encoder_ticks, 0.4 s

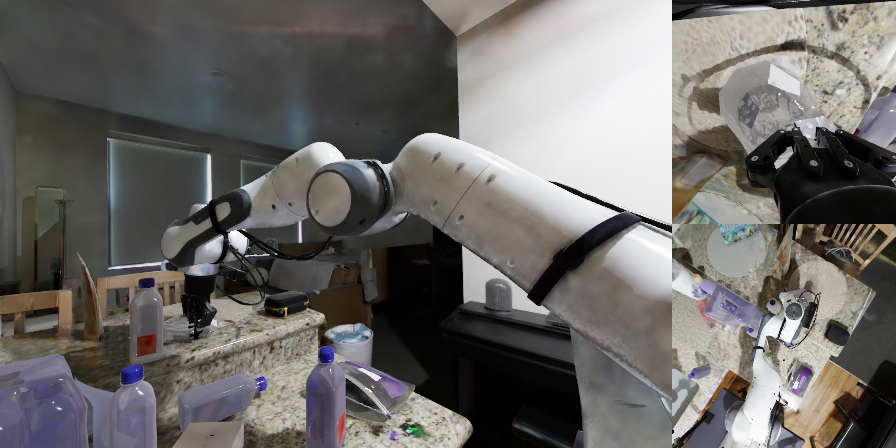R joints 14 52 -5 -60 5 125 -91, 815 153 132, 21 4 -98, -96 -18 -21, 25. Camera 30 398 406, 71 -71 1, -71 -71 -2
2204,2644,1990,1367,2100,3467,1011,25

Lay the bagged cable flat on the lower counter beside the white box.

2195,2591,1988,1352,2100,3423,999,0
